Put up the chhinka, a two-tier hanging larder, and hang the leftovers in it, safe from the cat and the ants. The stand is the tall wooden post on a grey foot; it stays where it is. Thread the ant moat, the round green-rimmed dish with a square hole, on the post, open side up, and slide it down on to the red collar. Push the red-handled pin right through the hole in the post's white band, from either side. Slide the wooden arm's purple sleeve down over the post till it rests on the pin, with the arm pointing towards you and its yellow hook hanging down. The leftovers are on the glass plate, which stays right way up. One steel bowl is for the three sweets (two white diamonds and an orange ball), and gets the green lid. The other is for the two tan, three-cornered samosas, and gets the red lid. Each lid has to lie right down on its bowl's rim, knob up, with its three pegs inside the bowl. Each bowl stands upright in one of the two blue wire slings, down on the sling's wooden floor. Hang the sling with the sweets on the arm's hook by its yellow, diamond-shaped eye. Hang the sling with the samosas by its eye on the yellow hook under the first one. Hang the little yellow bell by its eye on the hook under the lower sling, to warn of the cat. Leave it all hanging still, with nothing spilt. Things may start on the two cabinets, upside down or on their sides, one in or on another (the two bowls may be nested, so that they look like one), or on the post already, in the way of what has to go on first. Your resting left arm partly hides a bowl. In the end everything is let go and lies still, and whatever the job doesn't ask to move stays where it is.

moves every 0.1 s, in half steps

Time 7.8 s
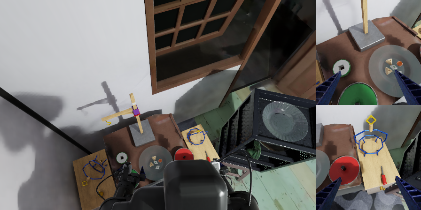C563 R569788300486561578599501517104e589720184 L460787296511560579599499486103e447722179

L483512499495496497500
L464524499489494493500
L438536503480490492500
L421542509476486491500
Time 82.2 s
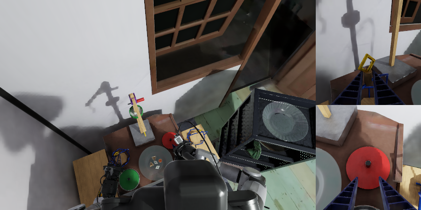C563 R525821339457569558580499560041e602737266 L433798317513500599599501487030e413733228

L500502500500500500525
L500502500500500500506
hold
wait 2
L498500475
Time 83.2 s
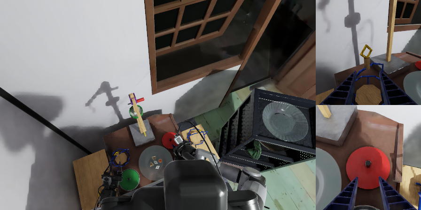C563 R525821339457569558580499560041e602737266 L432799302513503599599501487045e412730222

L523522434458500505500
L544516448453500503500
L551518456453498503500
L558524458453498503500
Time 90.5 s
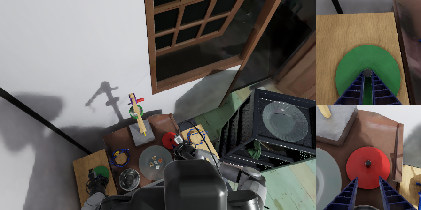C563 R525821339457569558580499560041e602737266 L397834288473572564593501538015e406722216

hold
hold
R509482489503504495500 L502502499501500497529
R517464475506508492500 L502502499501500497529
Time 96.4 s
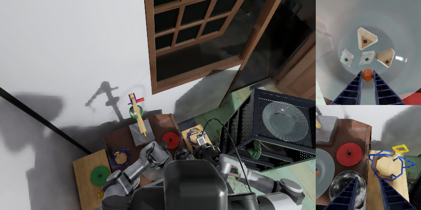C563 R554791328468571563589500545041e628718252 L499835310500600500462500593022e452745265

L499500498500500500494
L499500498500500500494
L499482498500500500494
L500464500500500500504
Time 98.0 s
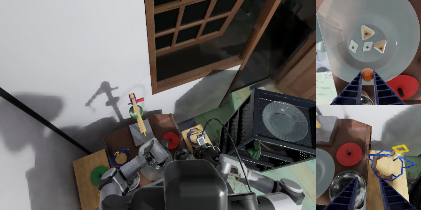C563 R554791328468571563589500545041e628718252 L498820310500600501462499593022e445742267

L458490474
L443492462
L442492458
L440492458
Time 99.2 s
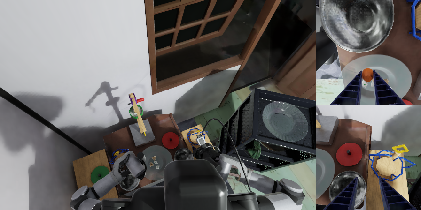C563 R554791328468571563589500545041e628718252 L467817291500600501462499592022e417736247

L464502472
L462504472
L449506466
L437508455
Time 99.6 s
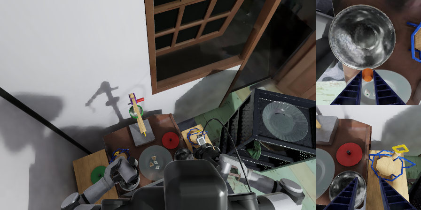C563 R554791328468571563589500545041e628718252 L457818285500600501462499593022e411731239

L458524467e486488456
L472540478e504506467
L487528485
L494526494
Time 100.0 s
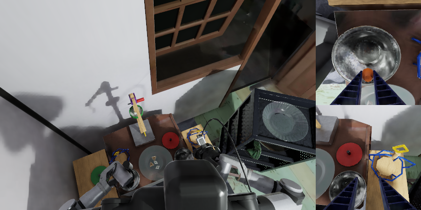C563 R554791328468571563589500545041e628718252 L452824282500600501462499593022e409730234

L502532499
L501534496
L501524497
L501520497
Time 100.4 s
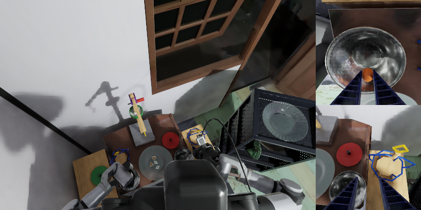C563 R554791328468571563589500545041e628718252 L452829281500600501462499592022e411732234

L501518497
L501516497
L502512499
L502512499
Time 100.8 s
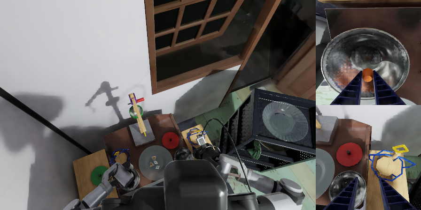C563 R554791328468571563589500545041e628718252 L452832281500600500462500592022e412733234

L501514497
L501514497
L501508497
L502504499
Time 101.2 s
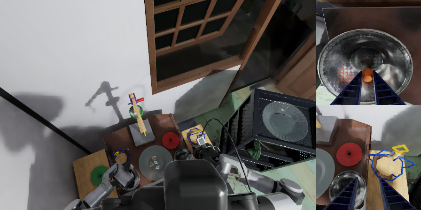C563 R554791328468571563589500545041e628718252 L452834281500600500462500592022e413733234

hold
hold
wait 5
L500500500500500500515
L500500500500500500515
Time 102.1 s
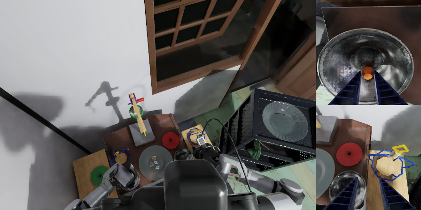C563 R554791328468571563589500545041e628718252 L452834281500600500462500593030e413734234

L500500500500500500510
hold
hold
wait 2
L500476500
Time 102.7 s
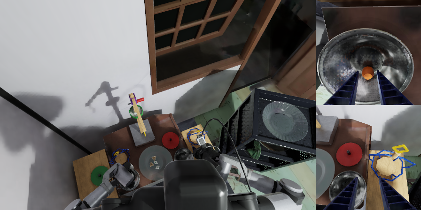C563 R554791328468571563589500545041e628718252 L452834281500600500462500593036e413734234

L500450500
L499428503
L498418501497498499500
L502428525487482494500
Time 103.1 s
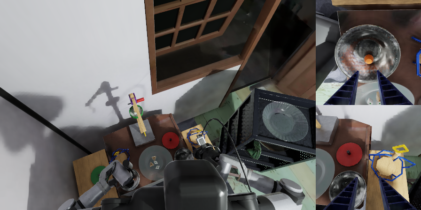C563 R554791328468571563589500545041e628718252 L453819281502600497460504591036e410730236

L505442549477468488500e511508553
L530462572475462495500e543534581
L555480573475460502500
L582496566482464508500
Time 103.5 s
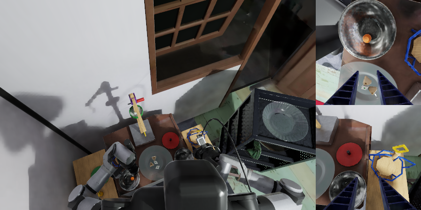C563 R554791328468571563589500545041e628718252 L461813294507598481436519575036e419735252

L589510553486468515500
L601516539492470520500
L601518532495470523500e596510574
L603516519499470521500e594502564
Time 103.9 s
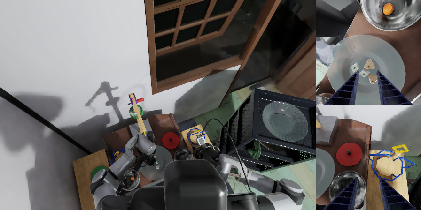C563 R554791328468571563589500545041e628718252 L482816302498597476418512556036e439740268

L596516517502470525500
L575512505502478520500
L552506500501484516500
L520502498501490508500e521488520
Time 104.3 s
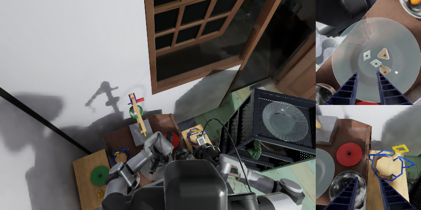C563 R554791328468571563589500545041e628718252 L497818303490597476409501542036e455740274

L506500498e496490514
L490500503
hold
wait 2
L496518495
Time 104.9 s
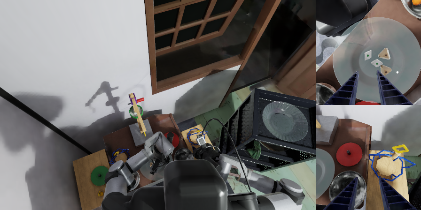C563 R554791328468571563589500545041e628718252 L497819304490597477409500542036e455739275

L492536490
L489552478496502501500
L491554478e499500498
L491548480e496498501
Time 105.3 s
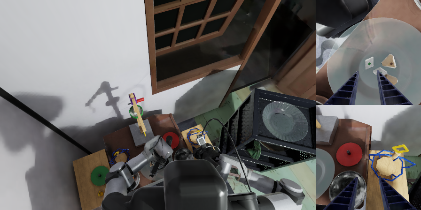C563 R554791328468571563589500545041e628718252 L496828300490597476410501543036e455740274

L486540490
L493534492
L496530489
L497518490500500500494
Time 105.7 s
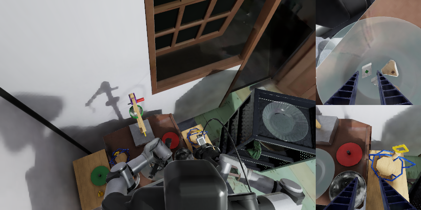C563 R554791328468571563589500545041e628718252 L494834299489597477410500543035e456740274

L498508492500500500494
L501502496500500500488
L499502496500500500488
L499502496498500501488
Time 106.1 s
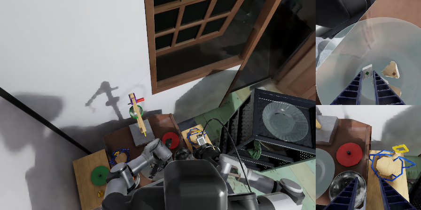C563 R554791328468571563589500545041e628718252 L494835299489597477410500543020e455740273

L499502496498500501488
L499500498500500500490
L500500500500500500491
L500500500500500500494
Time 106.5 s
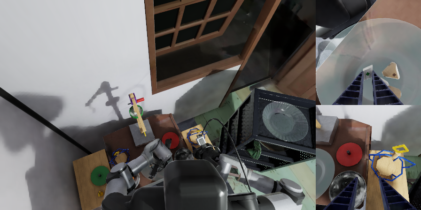C563 R554791328468571563589500545041e628718252 L494835299489597477410500543017e455740273

L500500500500500500504
L500482500
L500464500
L503448501
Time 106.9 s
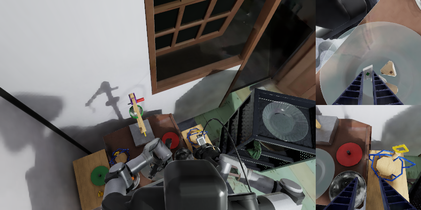C563 R554791328468571563589500545041e628718252 L494830298488596476410500543017e453740274

L503438501e473482519
L503446503e476480523
L501456508
L501478504
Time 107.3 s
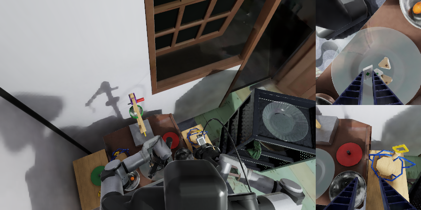C563 R554791328468571563589500545041e628718252 L494821298489596476410500543017e449737276

L501492504
hold
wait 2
L479498494500502500500
L459498484
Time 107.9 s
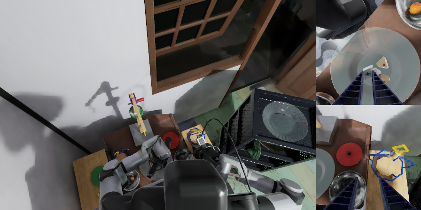C563 R554791328468571563589500545041e628718252 L491820298489597477410500543017e446737276

L443500472500506500500
L440498469500508500500
L458500476e456486493
L461500477498504501500e458484495
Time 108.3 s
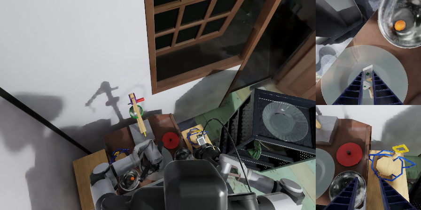C563 R554791328468571563589500545041e628718252 L481820293488596477411500546017e435735272

L451498480500506500500
L441500473500506500500
L439500467499508498500
L452500474499506498500
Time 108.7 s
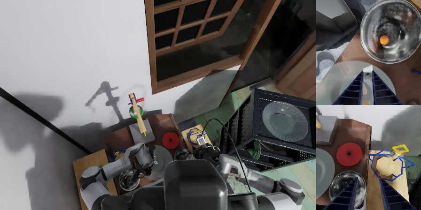C563 R554791328468571563589500545041e628718252 L468819288486596478414499550017e424732267

L459500478500504500500
L460498479499504498500
L445498474500506500500
L438498472500506500500
